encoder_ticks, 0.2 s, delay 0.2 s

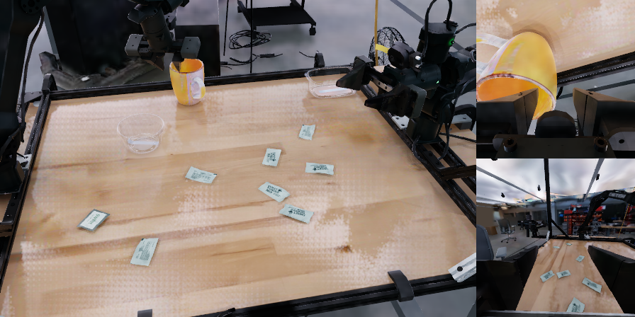R joints 26 0 1 3 10 1, -75 -232 200, -26 96 5, 97 26 -2, 80. L joints 38 117 93 -45 -10 -27, 309 98 96, 35 -20 -92, 40 92 -5, 38. Camera -758 120 616, 78 -15 -61, -18 -98 0
2343,2051,2061,2077,2160,2061,80,2483,3385,3112,1541,1939,1737,38

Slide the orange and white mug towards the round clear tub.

2343,2051,2061,2077,2160,2061,80,2481,3391,3112,1544,1933,1736,0
